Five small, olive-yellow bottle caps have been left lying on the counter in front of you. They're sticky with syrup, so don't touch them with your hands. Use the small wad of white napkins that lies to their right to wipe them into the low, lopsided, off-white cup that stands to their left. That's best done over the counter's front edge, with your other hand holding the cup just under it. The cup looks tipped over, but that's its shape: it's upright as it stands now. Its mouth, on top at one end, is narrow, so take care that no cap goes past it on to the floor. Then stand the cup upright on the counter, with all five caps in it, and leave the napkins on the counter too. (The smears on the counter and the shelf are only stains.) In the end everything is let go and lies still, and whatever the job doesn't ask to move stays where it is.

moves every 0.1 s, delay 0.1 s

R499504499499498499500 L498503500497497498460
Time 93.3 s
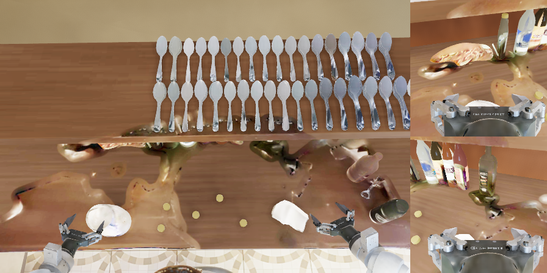C564 R598798325467552579593503537102e580766192 L395795317519559578598498478097e400747169

R498509498499496499500 L496507499494495497460
R498516497498493499500 L495509500491492496460e484501508
R498520496497491498500 L494512500489489494472e451470510
R498521496497490497500 L496513499488490493484
R497521496497490498500e521487504 L495517495486490494493
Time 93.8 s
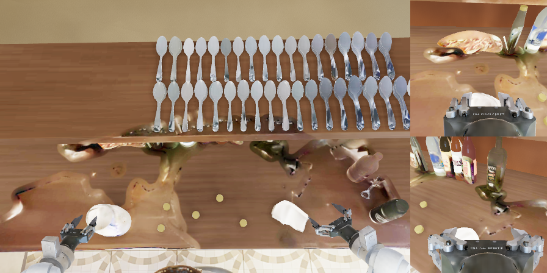C564 R596805324458556572587501550102e585763194 L392801317513571569599484497047e386740175

R498522496497491498500e522486504 L492517497486489495500e447461528
R498522495497491498500 L492517497487490495500e456470531
R497522495497490498500 L491516497487490494500
R498521496497490498500 L489516498487489494500
R498520497498491498500 L489514500488488495500e474490531
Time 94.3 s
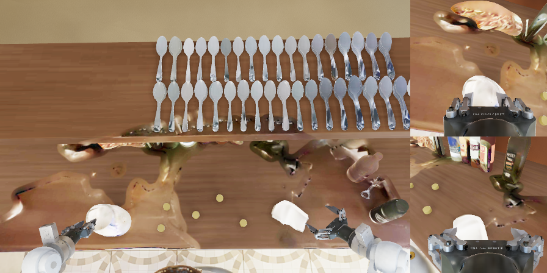C564 R595815322449560562577500563102e594759198 L389809315511583555595474520046e366727187

R498521497498491498500e521486510 L490515499487488494500e474485533
R498521497497490498500e524484511 L490515498487489494500
R499522495496490497500 L487515499487489495500
R498520496497491497500 L489514500488489495500e480479534
R498516497498493498500 L491512500491491496500e482475531
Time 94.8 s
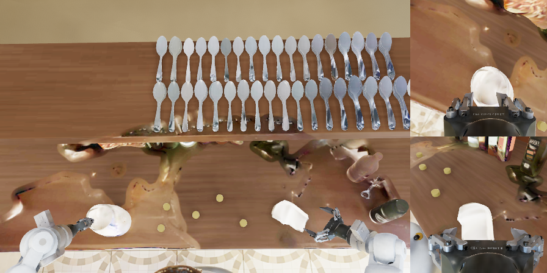C564 R593826320442565549565500576102e603754204 L385816314513592536583470546046e355722202

R499512498499494499500e514489509 L491510498492493497500
R500508499499497499500e513488505 L494507498495496498500
R500508497498497499500 L494505501497497499500
R498508497499497500500 L496505500496496498500e494488514
R499506499499497499500 L496505500496496498500e494486516
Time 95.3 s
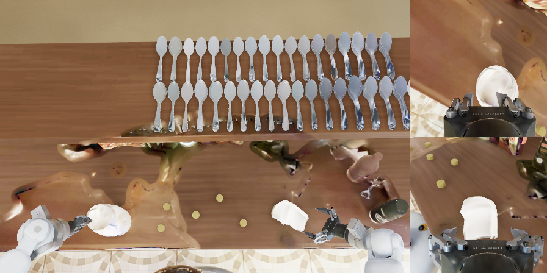C564 R592829319440566545560500580102e607751207 L383819314515594530578470555046e350716211

R500506499e508493505 L495504499496497499500
R500505500499497499500e509492506 L496505499496496499500
R500507497499496499500 L496505500496496499500
R500505498 L497504499497497499500
R500503499 L497503499
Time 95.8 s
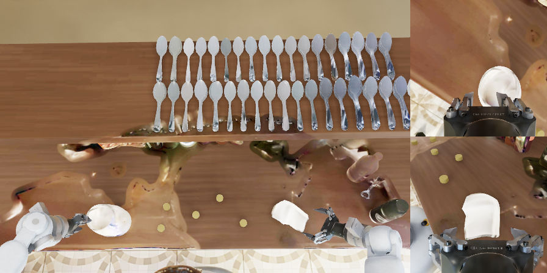C564 R592832319439568541556500583102e609750210 L382821313516596525574472561046e348713216

Re503496502 L498501499
Re503496502 L499501500
Le499496503
hold
hold
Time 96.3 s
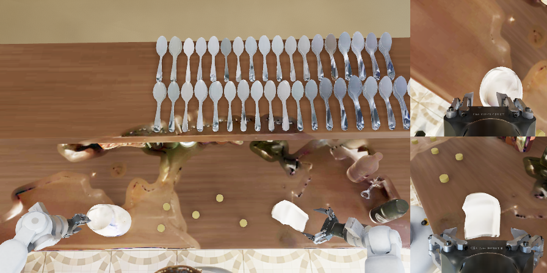C564 R592832319439568541556500583102e610749210 L381822313516596525574472561046e348712217

hold
hold
hold
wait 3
R496509502 L501509501
R492516504 L501516503499501500500
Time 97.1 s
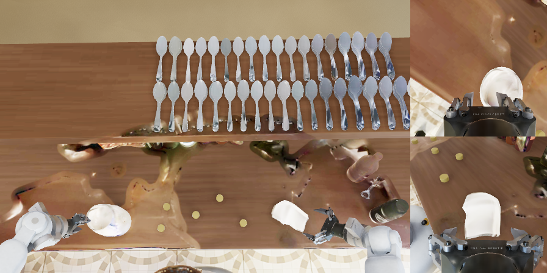C564 R592834319440568541556500583102e610749210 L382823314516595525574471561046e347712218

R490517504 L500519500
R494509503 L499511500
R496507502 L499510498
R496508503 L500510501
R495509503 L500510500
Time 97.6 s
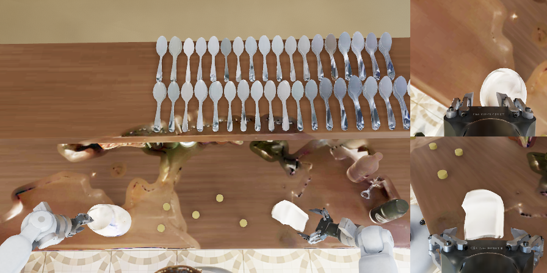C564 R588840320439568541556500583102e609752212 L382829315516596524574472561046e346711224

R496507503 L500508500
R497505502499500500500 L499507499
R497505502 L499506499
R497504502 L500506499
R498504502 L500506500
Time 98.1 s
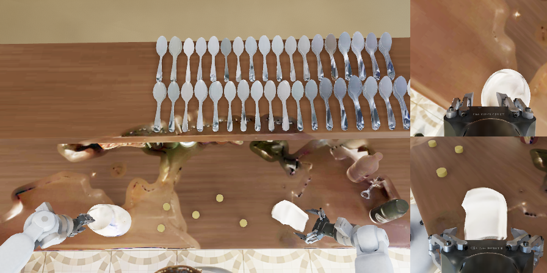C564 R587843320439569540556501583102e609753213 L382832316516596524574472561046e345710227

R498504502 L500505499
R498503502 L499503499
R499501502 L500502498
L500501499
hold
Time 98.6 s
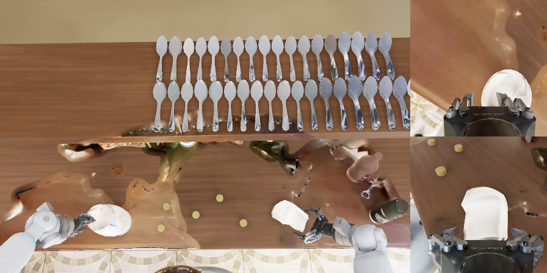C564 R586843321439568541556501583102e608754214 L382833315516596524574472561046e345710228

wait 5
R500500500500500501460 L500500500500501499460
R500500500500500501460 L500500500500501499460
R500500500501500500460 L498500500500500500465
R500500499500500500460 L499500500500500500484
R500500499500500500460 L500500500500500500492
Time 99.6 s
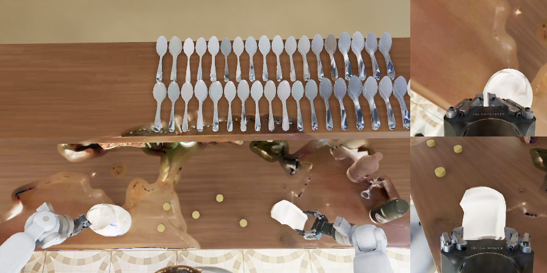C564 R586844321439568541556500583075e608754214 L382833315517596523575472561009e345710229

R500500499500499500460 L500500500500500500492
R500500499500499500460 L500500500500500500492
hold
hold
R498494500 L500493498
R496487500 L500486496
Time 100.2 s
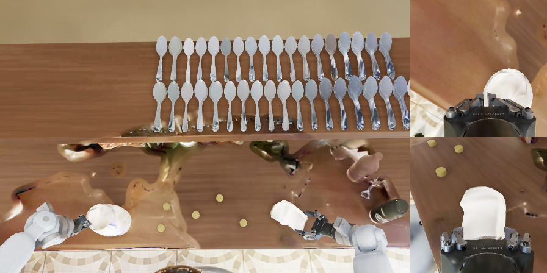C564 R586842321439568540556501583075e608754213 L381832314516596523575473561008e346710225

R489480502 L502480491
R482478502 L503479486
R486486502 L503487491
R494494501 L503494499
L502498501
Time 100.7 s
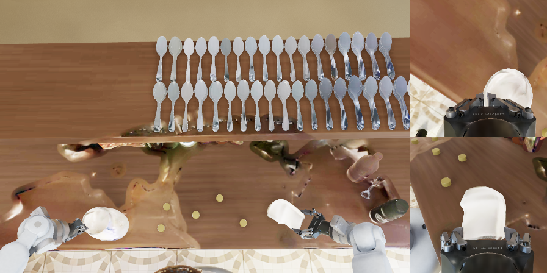C564 R582837321439568540555501583075e609752211 L382826310516596523574472561008e348712216

hold
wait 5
L505500488
L509500476500498500492
L514501467
L516500466500498499492
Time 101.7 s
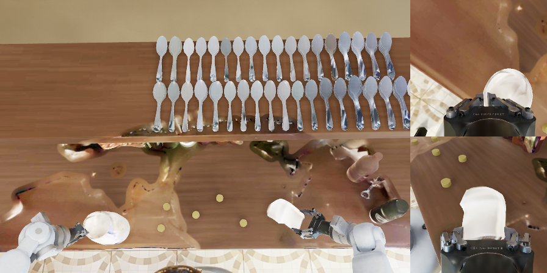C564 R581836321439568540555501583075e609752211 L384826303516596524573472562008e350712209

L517500464
L512500477500499500492
L512500478500498500492
L512500472
L516501463499498499492
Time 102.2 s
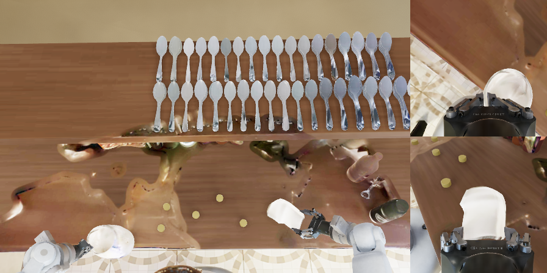C564 R581836321439568540555501583075e609752211 L390826289514596525571473565008e357711195

L512500478
L512500478500498499492e517502475
L513500472e524500467
L518501464499498499492
L512500479
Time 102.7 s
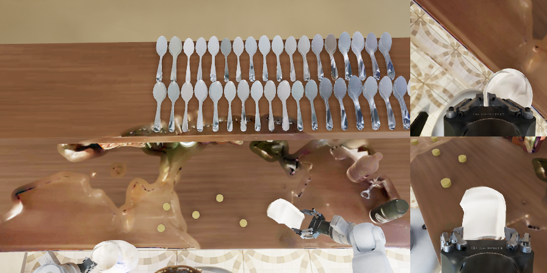C564 R581836321439568540555501583075e609752211 L396826274514596525569473567008e366709182

L513510484e511503488
L515520482e510508489
L515517482
L511522491500502499492
L510531498500504500492
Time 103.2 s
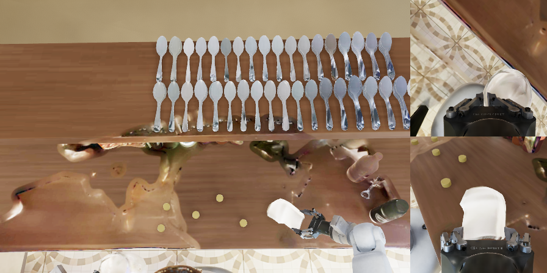C564 R581836321439568540555501583075e609752211 L403833268514596525570472566008e370711179

L511537497499504499492
L506523498
L506523499499503500492
L510529503500505501492
L512535502500505500492
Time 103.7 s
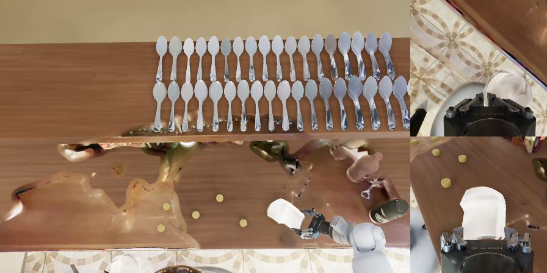C564 R581836321439568540555501583075e609752211 L408847269516596524574472561008e365721186

L507523499499503500492
L509522503499504500492
L515526508500507500492e501531513
L516528508500508500492e504534513
L521521511501507498492
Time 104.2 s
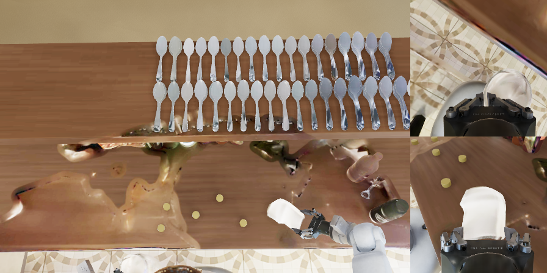C564 R581836321439568540555501583075e609752211 L415860272519596522580472553008e363734193

L527513516502507495492
L529509517502507494492
L529507515502508496492
L532505513501508496492e500520520
L534504513501507495492e500519522
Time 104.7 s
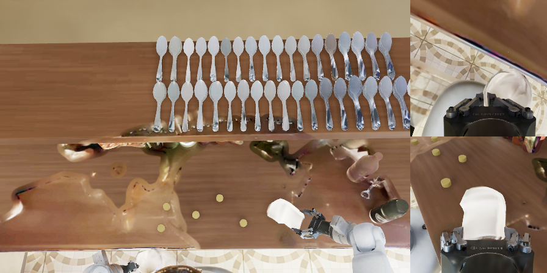C564 R581836321439568540555501583075e609752211 L430864281530593523584463540008e366747200

L533504509501508497492
L535503503500508499492
L538502501500508499492
L524500502500505499492e498509518
L524500500500505498492e497508521
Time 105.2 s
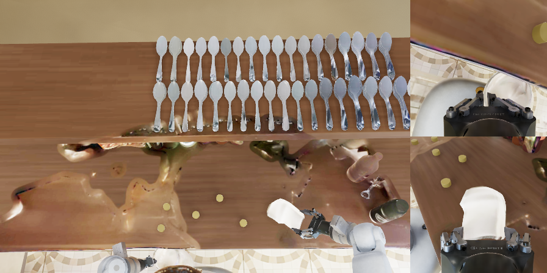C564 R581836321439568540555501583075e609752211 L446865285536591519586460530008e369758208

L529501500501507499492
L539501499500508499492
L524501500499505499492e504512518
R493500502 L523501501500505499492e501510521
R486500504500501500490 L527503500500507500492
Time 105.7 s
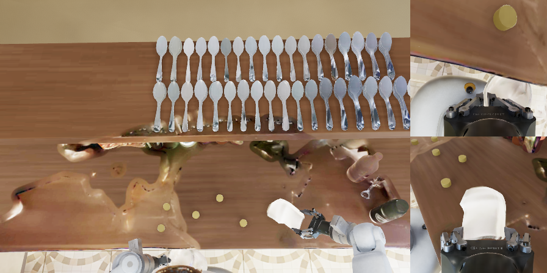C564 R581836321439568541556501583075e608752211 L459865287538591516589459520008e371765216

R481500505 L540501499500508498492
R487499504 L524502500500505499492
R481499506500501500490 L522502500500504499492e503509523
R473500509500503500490 L529503500500506500492e506512530
R467499509 L534501500500508499492
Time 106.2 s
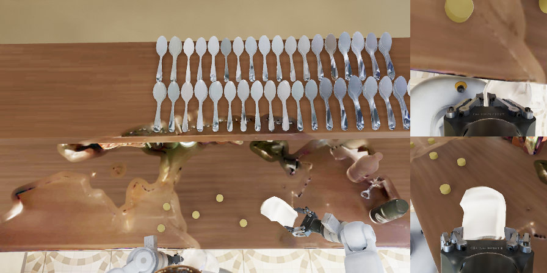C564 R572837324441568542559501581075e607754210 L475865288542590512590457510008e376772225

R477498507 L524501499500505499492
R486498505 L517503499500504500492
R490499504501501500490 L517503499500504500492e503505525
R490500503 L518501500500504499492e501503529
R491500502 L511502501500504500492
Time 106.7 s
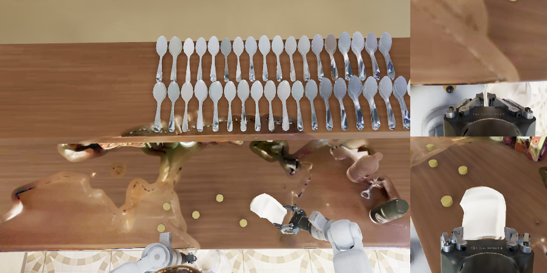C564 R563836326441568544560501580075e605757210 L486865288544589509589455502008e380777235

R494500502 L510502499
R495499502 L510502498500502500492
R496500501 L508502498e499499520
R496500501 L506502499500502500492e496497523
R497500502 L503502501
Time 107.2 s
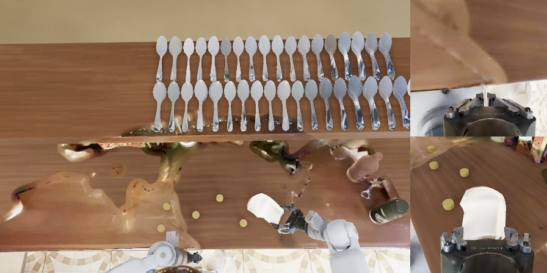C564 R561836326441568543560501580075e604757210 L491866289545589507589455500008e381778242

R497500502 L505502499
R497500502 L506501499500501500492
R497500501 L504501499e499498515
Le497497514
hold
